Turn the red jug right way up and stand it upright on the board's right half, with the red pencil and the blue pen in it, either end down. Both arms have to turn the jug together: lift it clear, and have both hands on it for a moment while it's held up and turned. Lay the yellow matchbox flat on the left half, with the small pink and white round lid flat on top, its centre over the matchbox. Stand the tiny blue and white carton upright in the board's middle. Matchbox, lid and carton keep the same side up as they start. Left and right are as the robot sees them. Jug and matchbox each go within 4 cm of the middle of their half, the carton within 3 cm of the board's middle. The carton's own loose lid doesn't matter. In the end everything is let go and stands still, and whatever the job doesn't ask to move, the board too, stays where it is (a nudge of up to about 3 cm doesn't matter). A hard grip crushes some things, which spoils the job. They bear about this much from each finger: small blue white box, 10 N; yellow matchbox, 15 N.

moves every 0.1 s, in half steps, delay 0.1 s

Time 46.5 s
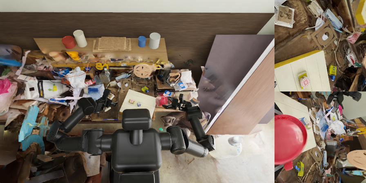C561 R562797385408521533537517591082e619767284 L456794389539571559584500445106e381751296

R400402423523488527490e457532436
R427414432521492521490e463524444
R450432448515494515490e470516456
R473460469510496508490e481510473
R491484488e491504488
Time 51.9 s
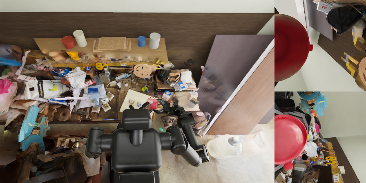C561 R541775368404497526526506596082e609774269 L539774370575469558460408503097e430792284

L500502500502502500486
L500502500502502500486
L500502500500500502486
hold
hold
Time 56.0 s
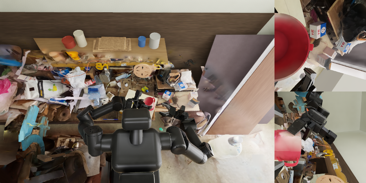C561 R556788368406484531530508595079e616769273 L536795378582551527551458425094e414767330

R522512499490502463460 L500516510517520519490
R522512499490502463467 L500518510515520519490
R522514499490502461483 L502518508515520517490
R522512501490502461493 L502520510515518517490
R522512499492502462500 L502522506511514515490
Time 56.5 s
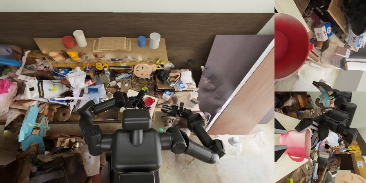C561 R561792368407518533534506594022e628752272 L534801381576561522543479412094e417761338

R522512499492500462500 L502522504510512510490
R522510501490502463500 L504524500504508506490
R522508503492502464500 L504524498
R522508503492502462500 L506518496
R522508505492502462500 L504516494
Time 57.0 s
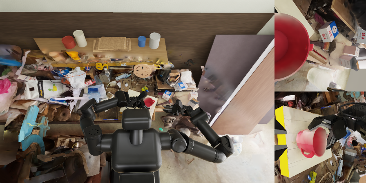C561 R566795368420551531537503593021e634739273 L534808383572567521537488408094e419759341

R512500505497500480500 L504514494
R504496504 L504512494
R504500504 L504506494500502498514
R504500504 L506502494500502498513
R504500504 L504500494500502500510
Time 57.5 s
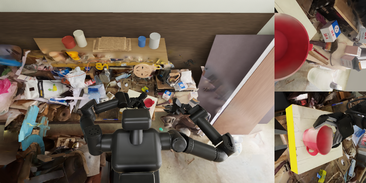C561 R568796368429564529538501592021e635735275 L534811383572566521537489408095e419760340

R504500504 L502500496
R504498504 L498492494
R502498502 L492482494
L488476495
L486474499
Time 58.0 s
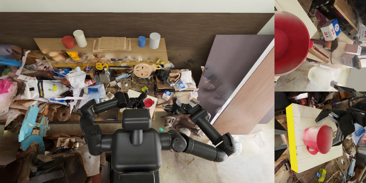C561 R568796368429564529538501592021e635735275 L533810382572567520536488407106e418759340

L486474497
L486474499
L492484500
L492484500
L490482496
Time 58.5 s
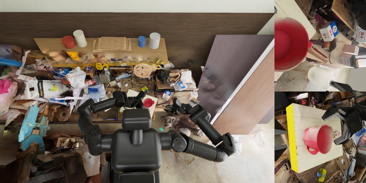C561 R569796368429564529539501592021e635735275 L530805381572566520536488407106e415757340

L490482500
L492484500
L492486498
L492484498
L494486498
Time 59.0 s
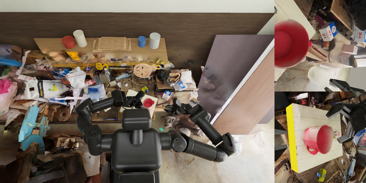C561 R568796368429564529539501592021e635735275 L528802381572566520536488407106e413756339

L496488500500500500460
L494490500500500500460
L494488500500500500460
L496490500500500500460
L496490500502500500460
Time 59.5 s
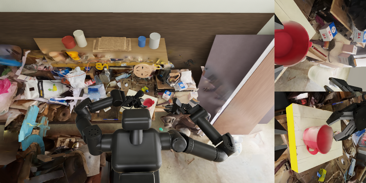C561 R568796368429564529539501592021e635735275 L526800380572567520536488408058e411755339

L496490498500500500472
L496490498500500500487
L496490500
L494490498
L494488500
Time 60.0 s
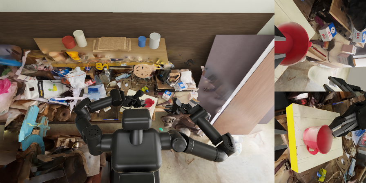C561 R568796368429564529539501592021e635735275 L525798380572567520536488408024e410754339

L496490500
L496490500
L496492498
L498494500
hold
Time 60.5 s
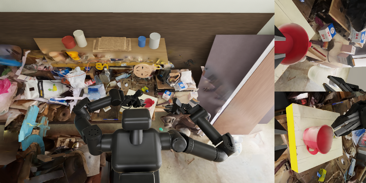C561 R568796368429564529539501592021e635735275 L524796380572567520536488408024e409753339

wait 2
L500496500500500498500e498504496
L502494502500500492500e495512488
L500492504501500486500e489524477
L496488508501500482500e486534465
L487488511501500478500e484542453
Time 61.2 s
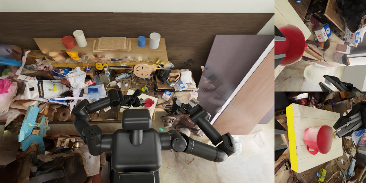C561 R568796368429564529539501592021e635735275 L524794381576561521535487407024e408756335

L473490515503498478500e479548441
L457498514505498478500e475548429
L441504509507500480500e474546419
L422518502507500488500e472542409
L408528494508500494500e471534402
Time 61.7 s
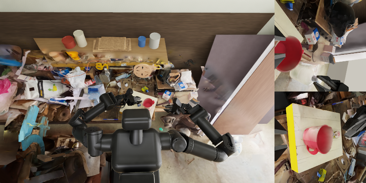C561 R568796368429564529539501592021e635735275 L514791385586545523532488406024e402766319

L395540481510502502500e469524398
L386554464510506510500e469514396
L378562452507510518500e469502398
L375570438503512526500e471492404
L375570428500514532500e472484411
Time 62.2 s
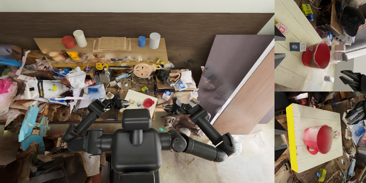C561 R568796368429564529539501592021e635735275 L486802379583551522525501403024e394770295

L380568420496518534500e476478419
L384562418494518536500e477474429
L392552421492516536500e479470439
L406542425490516532500e482472449
L423532438491514528500e486476461
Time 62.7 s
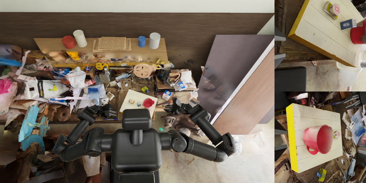C561 R568796368429564529539501592021e635735275 L456816360566575508508504400024e389765277

L442522453491510520500e489480473
L467512470495506512500e495488484
L485506487498502506500e498494492
L498502494
hold
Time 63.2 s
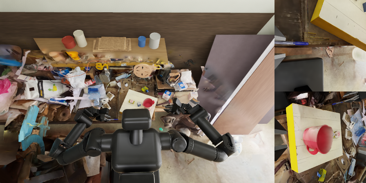C561 R568796368429564529539501592021e635735275 L446820352556583501501500400024e387761273

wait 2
L502510504496502500500
L506518510492502500500
L507520516492500500500
L509520518492498500500
L511522517494498500500
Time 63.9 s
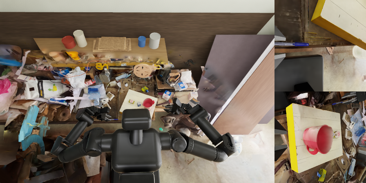C561 R568796368429564529539501592021e635735275 L447823354556583496500496400024e387763276

L513522515494500500500
L516522507
L516522503
L512518501
L510514500
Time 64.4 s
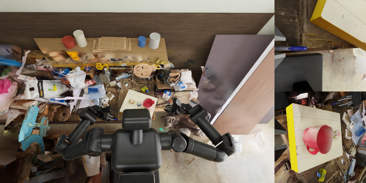C561 R568796368429564529539501592021e635735275 L450829356556583493500491400024e390767281

L506508502502500500476
L502504500500500500476
L500504498498500500487
L500504498498498500493
L500494498500498500493
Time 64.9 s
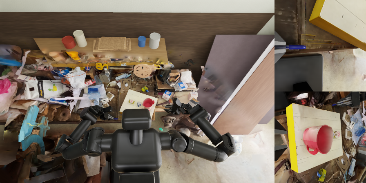C561 R568796368429564529539501592021e635735275 L451830356556583493500492400007e391768281

L500482498500500500493
L502474500502498498493
L502472502502496496493
L506474502504492490493
L510474504509486486493
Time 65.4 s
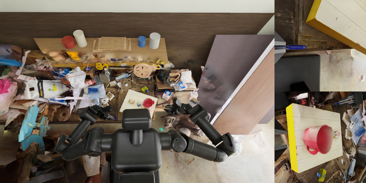C561 R568796368429564529539501592021e635735275 L452825356558581496503493400007e391767279

L516478503511482481493
L518480503511482479493
L516480503511480479493
L518478503511478477493
L518480503511478475493
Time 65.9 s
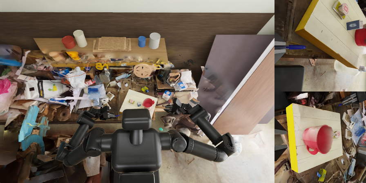C561 R568796368429564529539501592021e635735275 L456819358570570514518501402007e395770268

L518482503513478477493
L516482505513478477493
L518480503511478475493
L514480505511478477493
L514482505511478477493
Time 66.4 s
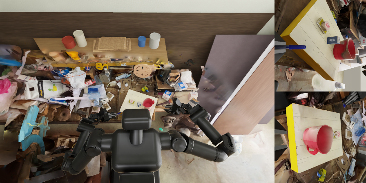C561 R568796368429564529539501592021e635735275 L461813360579550536538507408007e405774256

L514482505511478477493
L514482505511478477493
L516482505511478477493
L516482505511476477493
L516482503511478475493
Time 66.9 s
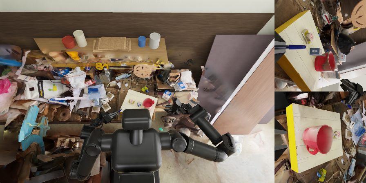C561 R568796368429564529539501592021e635735275 L465807362578528556556508418007e418777247

L516482503511478475493
L516484505511478477493e525498483
L518484505511478477493e511496489
L518486501511482477493
L518484503511480475493
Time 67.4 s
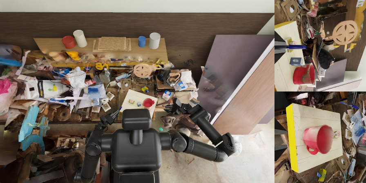C561 R568796368429564529539501592021e635735275 L469801364569503573573503431007e427778242

L510492502505486486493e510502496
Le484496501
hold
hold
hold
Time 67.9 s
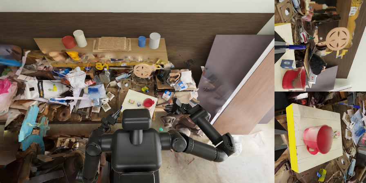C561 R568796368429564529539501592021e635735275 L471800364563496577578499437007e430779242

hold
L504496506502500498493e500504506
L519486523502498494493e499512518
L540476544503498488493e498522536
L561460559505498484493e497532554
L579448570505498482493e497536568
L597440571505500482493e496538582
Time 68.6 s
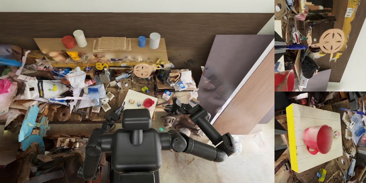C561 R568796368429564529539501592021e635735275 L479794374560489579579492439007e429783249

L611432567505502484493e495536594
L621432558503504488493e493532604
L628434544500506492493e493524610
L627440528500508498493e493516612
L621450514502508504493e491508610
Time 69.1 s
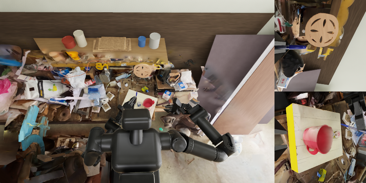C561 R568796368429564529539501592021e635735275 L508780388557483580578483440007e428790273

L610462503502508510493e491500606
L594478493501506514493e489492600
L577486488503504516493e490488590
L561496485505504518493e490484576
L543500488505502516493e491484562
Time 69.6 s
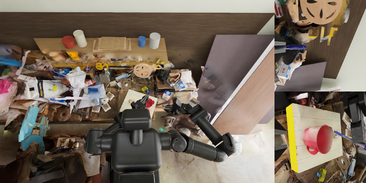C561 R568796368429564529539501592021e635735275 L531776388561490579578490438007e426790296

L528502491505500514493e494486546
L516500495504500508493e497490528
L506498498e497496512
hold
hold
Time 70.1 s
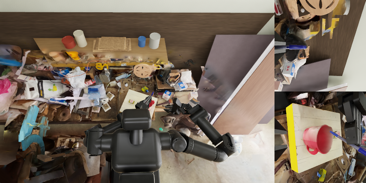C561 R568796368429564529539501592021e635735275 L536776386562493578578498438007e425787304

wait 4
L500510500
L500520500
L500528500
L502530498
L502530498
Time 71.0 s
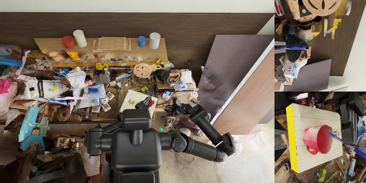C561 R568796368429564529539501592021e635735275 L536780386561493579579498438007e425788304

L502528498
L502528498
L504528498
L504530496
L504528496
